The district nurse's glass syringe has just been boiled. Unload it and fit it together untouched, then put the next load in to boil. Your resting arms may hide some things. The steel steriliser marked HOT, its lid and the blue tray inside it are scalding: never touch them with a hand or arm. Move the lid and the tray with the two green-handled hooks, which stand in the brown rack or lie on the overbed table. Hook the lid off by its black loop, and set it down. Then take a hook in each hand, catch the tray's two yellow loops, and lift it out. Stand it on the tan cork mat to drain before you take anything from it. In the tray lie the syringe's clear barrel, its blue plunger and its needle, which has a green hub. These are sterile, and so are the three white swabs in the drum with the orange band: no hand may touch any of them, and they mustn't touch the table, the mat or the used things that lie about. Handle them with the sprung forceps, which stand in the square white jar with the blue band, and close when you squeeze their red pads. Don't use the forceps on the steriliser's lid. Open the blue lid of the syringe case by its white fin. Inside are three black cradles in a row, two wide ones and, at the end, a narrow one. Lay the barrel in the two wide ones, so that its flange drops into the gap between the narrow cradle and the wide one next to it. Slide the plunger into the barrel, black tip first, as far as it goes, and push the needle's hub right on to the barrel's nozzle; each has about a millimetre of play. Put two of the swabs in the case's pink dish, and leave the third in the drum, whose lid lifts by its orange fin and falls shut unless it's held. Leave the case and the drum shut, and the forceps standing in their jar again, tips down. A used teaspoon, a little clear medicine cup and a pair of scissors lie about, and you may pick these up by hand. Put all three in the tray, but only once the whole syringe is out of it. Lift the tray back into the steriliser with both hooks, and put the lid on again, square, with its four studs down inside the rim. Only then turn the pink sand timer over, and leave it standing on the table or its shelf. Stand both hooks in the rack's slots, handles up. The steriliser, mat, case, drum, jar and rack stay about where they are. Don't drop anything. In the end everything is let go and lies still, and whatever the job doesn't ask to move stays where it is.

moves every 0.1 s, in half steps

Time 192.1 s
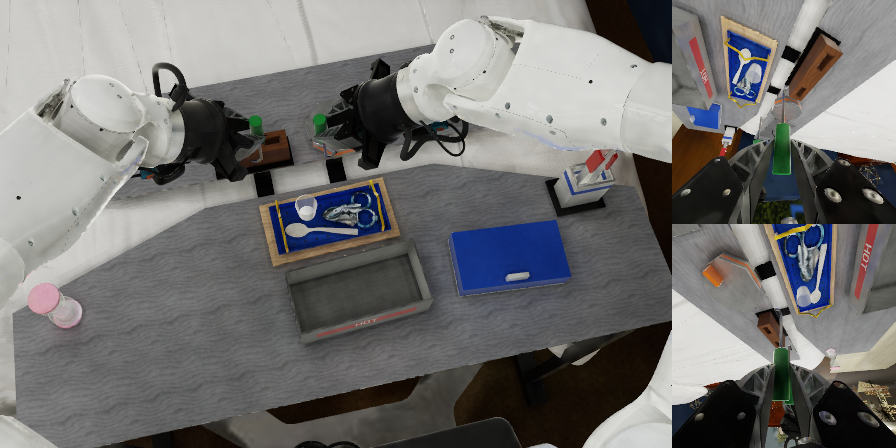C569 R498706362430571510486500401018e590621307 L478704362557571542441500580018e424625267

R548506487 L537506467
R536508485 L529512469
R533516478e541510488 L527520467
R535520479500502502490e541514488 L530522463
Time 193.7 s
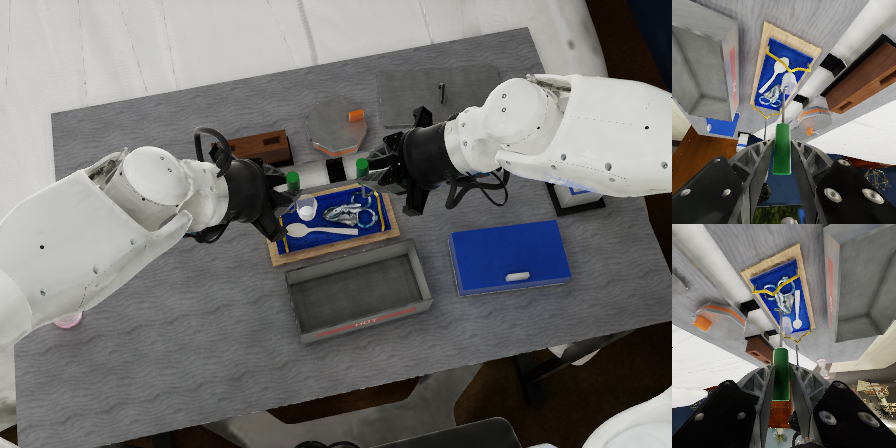C569 R510714351429570511485500401018e604623302 L489714347557571542441500581018e421625263

R503500505
R503500505
R503498505
R503500505
R502500502
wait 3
R500520502500502502490 L500520500500502498490
R500542502502504502490 L500542500
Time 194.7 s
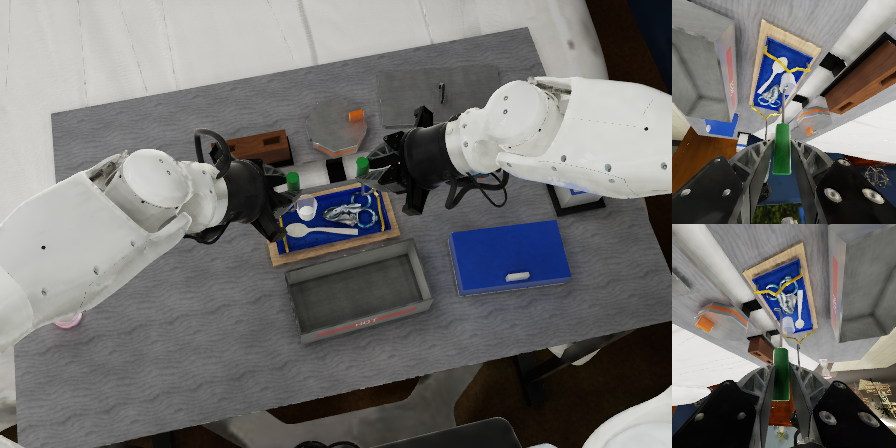C569 R510716352428569513483501401018e604624303 L489716348558570542442500581018e421626263

R506552499 L496552497500500498490
R507548495498504500490 L495548497
R516528501 L483530494
R524512501 L473512492
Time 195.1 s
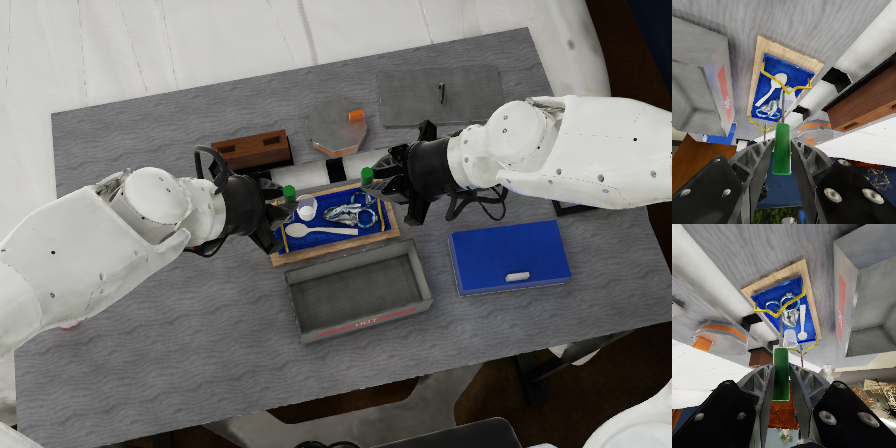C569 R513724353429569514481501402018e604628304 L486724347558569542442500581018e420630265

R520492502 L478492496
R511480504 L488480500
R504474501 L496472499
R501472496e517496487 L500470498
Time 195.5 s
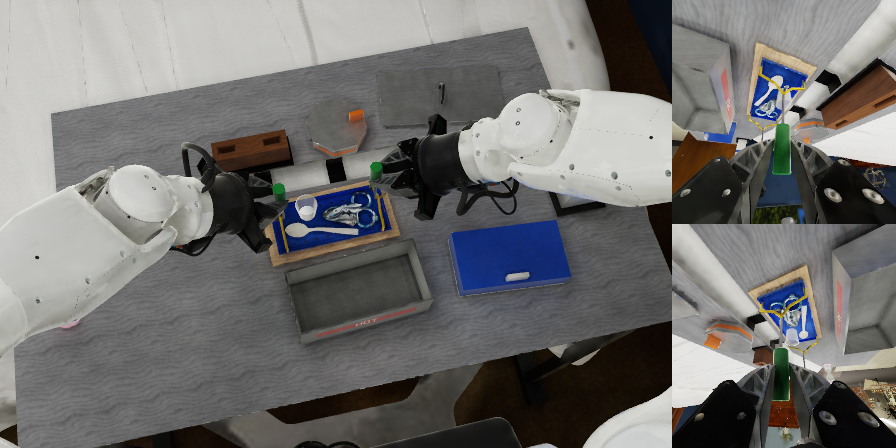C569 R515720353429569514481501402018e606626302 L484720346558569542441500581018e419628262

R499458496e520490484 L502458498
R496444499 L502446500
R496436501 L502438502
R496436499 L502436500
